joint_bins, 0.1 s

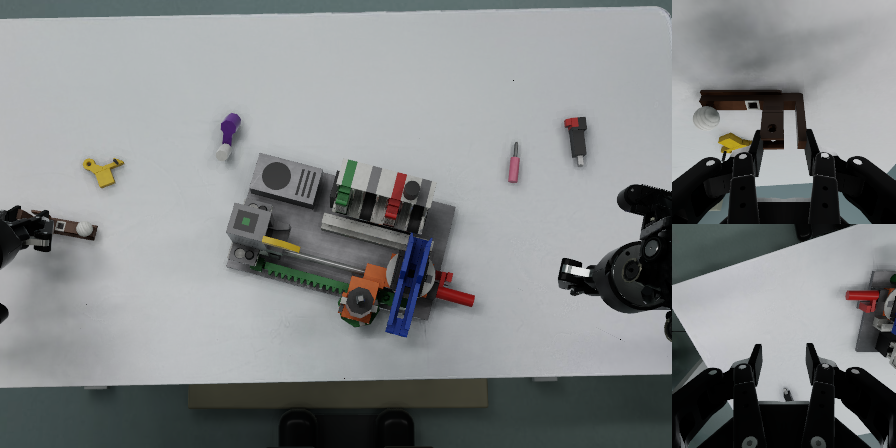R joints 135 -35 -75 100 3 37 -23, 312 -302 213, 2 1 -100, 27 96 1, 46. L joints -52 48 -2 -42 -87 23 24, 454 479 57, 49 -9 -86, 19 98 1, 40. Camera 186 27 1243, 21 0 -98, -1 -100 0

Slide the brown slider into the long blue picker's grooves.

128 128 128 128 128 128 128 131 125 134 127 120 128 132 126 0
